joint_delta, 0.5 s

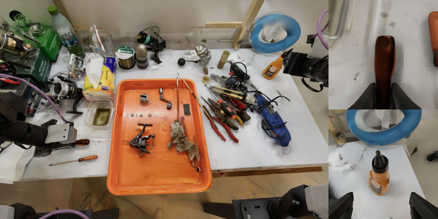R joints -23 100 57 7 -8 -7, 450 -479 145, 79 -19 -58, -23 -97 1, 58. L joints 18 101 43 -40 29 105, 236 301 14, 3 -49 -87, -100 -8 1, 17. Camera 55 13 567, 47 -5 -88, -6 -100 3

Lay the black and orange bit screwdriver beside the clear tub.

R500518501512499509501 L500500500500500500483
